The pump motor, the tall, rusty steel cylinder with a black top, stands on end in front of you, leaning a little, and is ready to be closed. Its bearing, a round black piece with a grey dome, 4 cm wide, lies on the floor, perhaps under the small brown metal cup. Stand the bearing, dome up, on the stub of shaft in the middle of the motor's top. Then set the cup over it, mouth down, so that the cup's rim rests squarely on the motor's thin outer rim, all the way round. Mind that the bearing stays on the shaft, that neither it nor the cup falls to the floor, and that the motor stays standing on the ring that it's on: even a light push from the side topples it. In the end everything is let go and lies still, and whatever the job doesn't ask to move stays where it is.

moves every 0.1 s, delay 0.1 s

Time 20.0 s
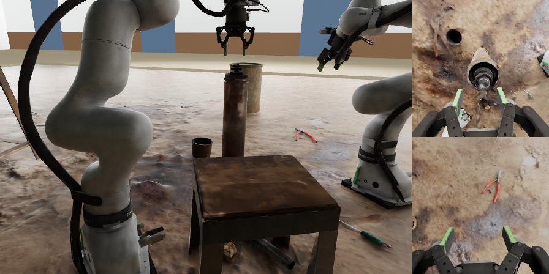C518 R631540608481587545590498543091e681498466 L525519560499600503599501484063e459483465

L463506531499495501494
L461510530499495501494
L460510528499496501500
L472505519
L472506519500498500493
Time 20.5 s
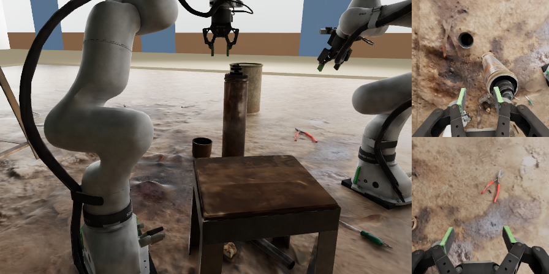C518 R631540608481587545590498543091e681498466 L511520570499600502600502493055e456486470

L471508520501498500493
L466511524501497500495
L474509519
L475516518501498500493
L476522518501497500493
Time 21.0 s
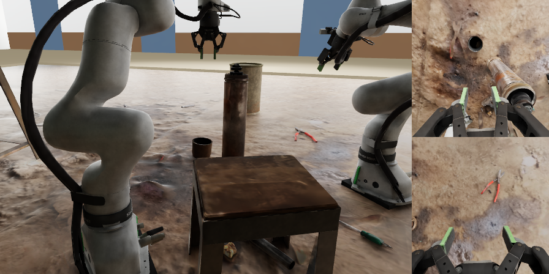C518 R631540608481587545590498543091e681498466 L500524577498600502600502499047e454487472

L473529519501496500495
L478523513
L480528510501497500500
L482532508501496500500
L481539508501494500500
